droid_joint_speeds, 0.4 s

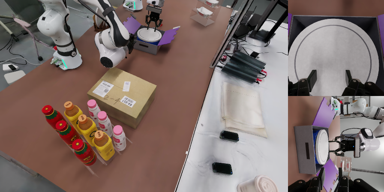R joints 21 9 -28 -141 77 91 121, 421 -313 230, -9 97 -20, -1 20 98, 30. L joints -11 24 -39 -126 -9 162 49, 400 30 121, 0 -42 -91, -100 -8 4, 56. Camera 846 -1122 841, -22 55 -80, 90 44 6

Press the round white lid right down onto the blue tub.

[0.00, 0.00, 0.00, 0.01, 0.00, -0.01, 0.00, 0.65, 1.23, 0.67, -1.00, -0.41, -0.27, 0.62, 0.87, 0.05]
